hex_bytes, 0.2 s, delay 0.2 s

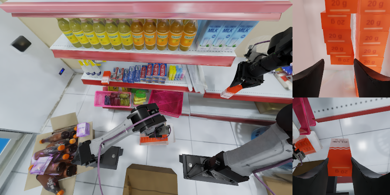R 444 430 279, 3 97 24, 96 4 -29, 35. L 24 860 113, 34 94 2, 2 2 -100, 51. Camera 976, -4 89 46, 100 4 0

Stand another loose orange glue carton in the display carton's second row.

6EA7EC7D88767E1788AAE83C7E77648128167F36AF
